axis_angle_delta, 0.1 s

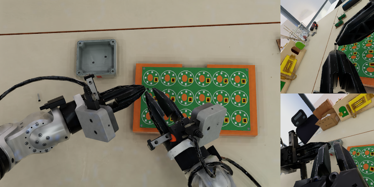R 314 17 116, 85 53 -1, 50 -81 -32, 10. L 325 42 110, 43 -89 -18, -75 -24 -62, 2. Camera 163 -12 690, 26 9 -96, 1 -100 -8

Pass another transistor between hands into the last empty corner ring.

right position: 0.4 0.3 0.1; rotation: 0.87 -0.09 0.48 0.5; gripper: 1.0
left position: 0.0 0.0 0.0; rotation: -0.52 -0.44 0.74 0.1; gripper: 0.0
